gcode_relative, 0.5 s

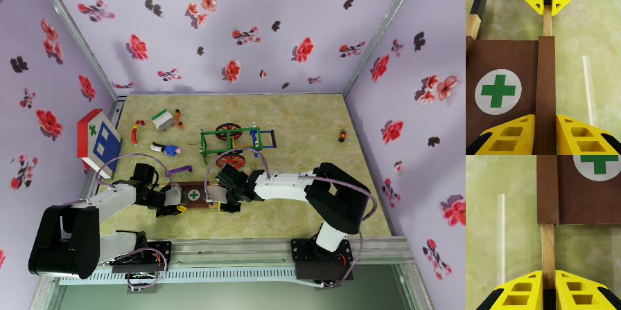R 159 34 26, -3 48 -88, 100 2 -2, 10. L 157 174 34, 2 -71 -70, -100 -3 0, 17. Camera -106 -5 847, 50 -1 -86, -1 -100 0

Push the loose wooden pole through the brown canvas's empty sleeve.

T1 G91 G1 X0.3 Y-0.1 Z-0.5 A0.0 B0.0 C0.0 S7.1
T2 G91 G1 X0.0 Y1.6 Z-1.1 A0.5 B0.1 C0.0 S14.2
